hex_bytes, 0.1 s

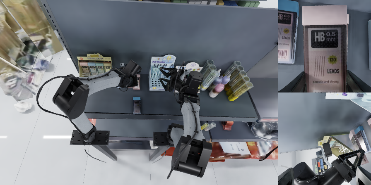R 137 614 466, -67 19 72, 11 98 -16, 74. L -33 752 507, 13 86 50, 98 -18 6, 47. Camera 844, 2 87 50, 100 -3 0

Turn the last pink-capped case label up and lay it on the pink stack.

8008008008008008003B78047FE7F380080080096E
